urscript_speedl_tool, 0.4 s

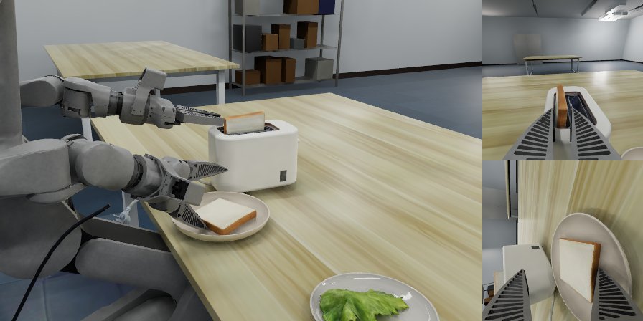R -61 411 890, 53 51 68, -31 86 -40, 119. L -62 300 1126, 93 24 29, 30 2 -95, 29. Camera 483, 0 34 94, 100 0 0

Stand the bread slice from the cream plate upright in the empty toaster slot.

speedl(in_tool([0.000, -0.022, 0.038, 0.00, 0.00, 0.00]), a=5) # right
rq_move(3) # right
speedl(in_tool([0.004, 0.049, -0.042, -0.41, 0.22, 0.45]), a=5) # left
rq_move(188) # left
